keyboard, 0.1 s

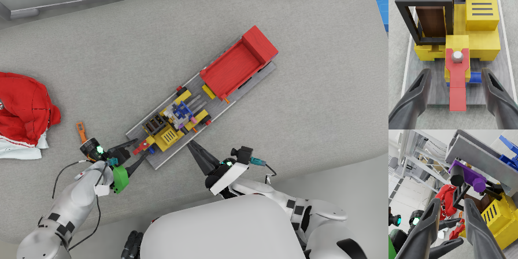R 11 904 46, -65 -1 76, 37 87 34, 19. L -119 958 42, 66 51 55, 64 0 -77, 39. Camera 1023, 1 100 9, 100 -1 0

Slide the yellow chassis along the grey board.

L> d1 f1 x4
